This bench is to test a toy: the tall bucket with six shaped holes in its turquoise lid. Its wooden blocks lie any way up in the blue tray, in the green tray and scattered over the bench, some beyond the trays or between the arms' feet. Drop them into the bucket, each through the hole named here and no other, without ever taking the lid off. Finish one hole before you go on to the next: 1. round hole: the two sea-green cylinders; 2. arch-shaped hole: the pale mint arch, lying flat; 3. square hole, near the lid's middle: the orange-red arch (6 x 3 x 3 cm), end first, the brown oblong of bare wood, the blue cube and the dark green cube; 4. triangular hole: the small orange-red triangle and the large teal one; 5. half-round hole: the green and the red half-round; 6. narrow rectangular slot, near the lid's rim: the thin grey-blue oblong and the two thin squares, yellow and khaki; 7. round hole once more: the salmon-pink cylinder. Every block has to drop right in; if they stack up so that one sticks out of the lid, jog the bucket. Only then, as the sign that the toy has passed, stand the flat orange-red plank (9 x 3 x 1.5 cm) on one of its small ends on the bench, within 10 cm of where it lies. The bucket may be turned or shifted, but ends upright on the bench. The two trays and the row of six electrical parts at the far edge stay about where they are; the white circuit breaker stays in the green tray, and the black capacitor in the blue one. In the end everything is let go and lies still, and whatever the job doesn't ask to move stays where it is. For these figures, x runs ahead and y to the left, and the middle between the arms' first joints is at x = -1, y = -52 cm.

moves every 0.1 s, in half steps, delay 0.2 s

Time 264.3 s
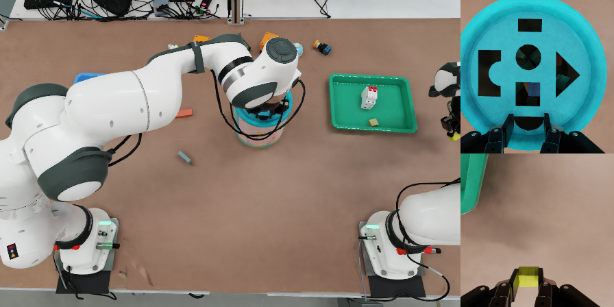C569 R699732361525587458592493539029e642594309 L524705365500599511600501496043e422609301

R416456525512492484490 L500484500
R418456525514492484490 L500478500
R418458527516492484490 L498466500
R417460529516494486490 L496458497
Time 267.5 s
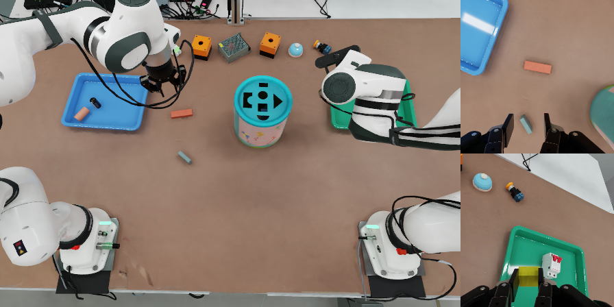C569 R593697393540572557587450502029e627586275 L444690380499600502594501533043e373586289

R395470516525496522490 L391494515504488503500e458498464
R393472516523496521490 L391494515504488503500
R391474515521496523490 L393492514504488503500
R387478515519496523490 L393492514504488503500
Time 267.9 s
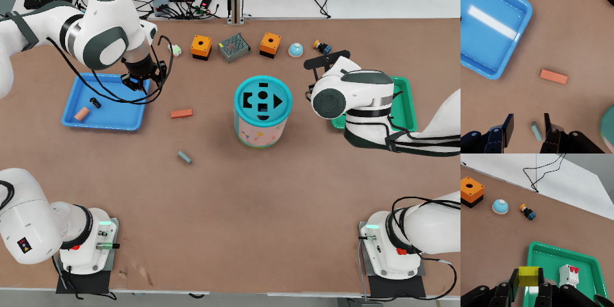C569 R580693393531567568591459498029e626586274 L430690383499600501591501542043e367586287

R385482517517496525490 L393494514504488503500
R383488516515496524490 L391494513504488503500
R380496520513496524490 L391496513504486503500
R376502521513494524490 L389496513504486503500
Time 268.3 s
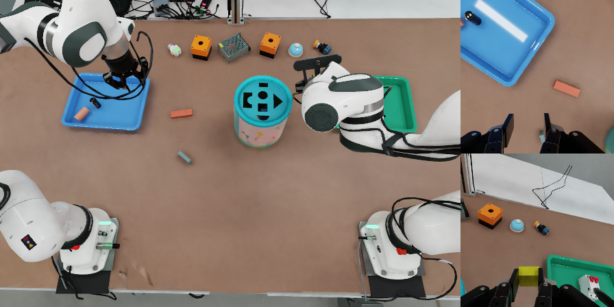C569 R566688393522561576595471495029e625586273 L416690385500600500586500551043e363586284

R376504521511494524490 L391496513504486503500
R378510524509496523490 L391498513504486503500
R380512524507496521490 L391498513504486503500
R385514527505496519490 L393498514504486503500
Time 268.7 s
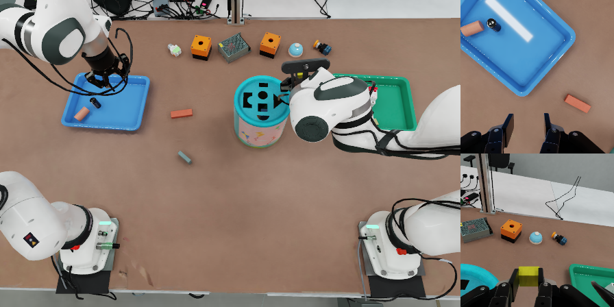C569 R552686393513555582598483497029e622587276 L401691388500600500580500560043e360586282

R391520528506498517490 L393500516503486505500
R395526528504498517490 L393502516503486505500
R414526527502500512490 L416500513503490505500
R422534526502500512490 L422504512503492505500
